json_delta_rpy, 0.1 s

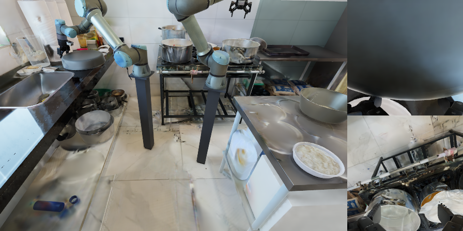R 370 -362 1269, 47 1 -89, 1 100 1, 87. L 32 1130 892, -6 25 -97, -98 -22 0, 88. Camera -1167 -343 1421, 76 24 -60, 31 -95 2

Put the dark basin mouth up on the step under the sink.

{"left": {"position": {"x": 0.8, "y": -5.4, "z": 0.5}}}
